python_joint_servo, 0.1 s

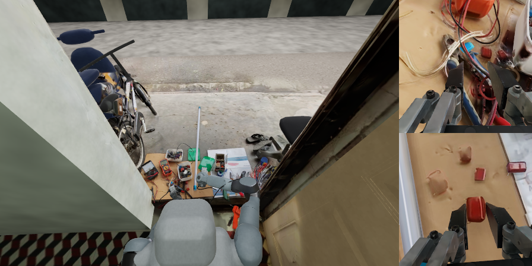R joints 6 69 -74 74 134 -6 57, 590 -85 51, 39 -8 -92, -19 -98 0, 23. L joints 57 -71 9 -92 -53 0 -60, 539 188 66, 78 29 -55, 46 -87 19, 27. Camera -76 -37 1345, 70 -1 -71, -3 -100 -1
right.servo_j([0.102, 1.198, -1.285, 1.283, 2.343, -0.106, 0.992])
right.gripper.move(0.023)
left.servo_j([0.990, -1.232, 0.161, -1.598, -0.926, -0.006, -1.045])
left.gripper.move(0.027)

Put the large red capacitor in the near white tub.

right.servo_j([0.157, 1.211, -1.274, 1.337, 2.235, -0.184, 0.940])
right.gripper.move(0.010)
left.gripper.move(0.026)
